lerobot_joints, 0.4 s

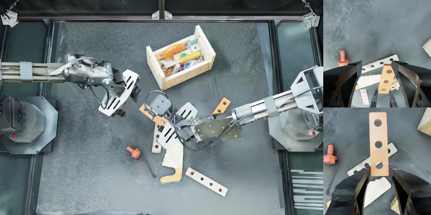R joints 13 13 17 -33 45 73, -16 -6 101, 30 40 -87, 77 -63 -2, 29. L joints 9 0 25 -7 57 -135, 34 106 122, -9 -15 -98, 85 -53 1, 48. Camera -241 5 1034, 29 0 -96, -1 -100 0
{"right_j1.pos": 12.9, "right_j2.pos": 12.8, "right_j3.pos": 16.9, "right_j4.pos": -33.0, "right_j5.pos": 44.6, "right_j6.pos": 72.8, "right_grip.pos": 48, "left_j1.pos": 9.1, "left_j2.pos": 0.4, "left_j3.pos": 24.8, "left_j4.pos": -6.8, "left_j5.pos": 57.3, "left_j6.pos": -135.0, "left_grip.pos": 80}

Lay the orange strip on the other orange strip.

{"right_j1.pos": 18.2, "right_j2.pos": 12.0, "right_j3.pos": 20.7, "right_j4.pos": -32.7, "right_j5.pos": 66.7, "right_j6.pos": 115.6, "right_grip.pos": 0, "left_j1.pos": 4.6, "left_j2.pos": 9.2, "left_j3.pos": 13.7, "left_j4.pos": -1.4, "left_j5.pos": 66.0, "left_j6.pos": -120.1, "left_grip.pos": 80}
